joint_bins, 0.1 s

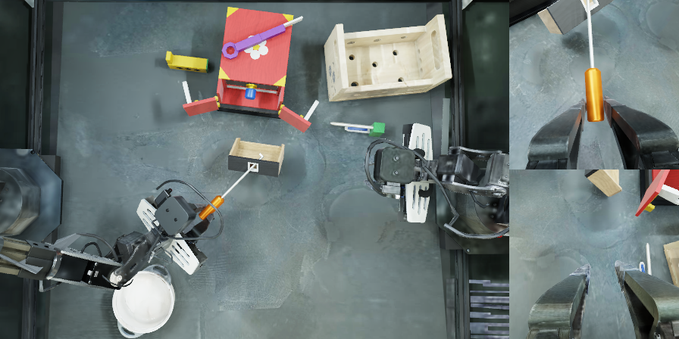R joints -15 -39 56 11 35 -17, 48 -202 177, 5 61 -79, 100 -8 1, 22. L joints -23 4 45 -99 -41 42, -22 82 94, 41 -65 -64, -71 -67 21, 17. Camera 3 4 952, 7 -2 -100, 0 -100 2

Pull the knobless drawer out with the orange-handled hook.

128 128 128 128 128 128 94 130 129 128 130 130 129 0
